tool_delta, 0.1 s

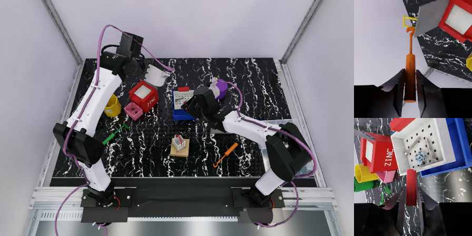R 28 813 530, -37 58 73, 72 67 -17, 14. L -157 645 623, 22 74 63, -36 66 -65, 16. Camera 952, -1 86 51, 100 1 0

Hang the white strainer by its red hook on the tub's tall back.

R502501509498500500486 L500500500500500500484
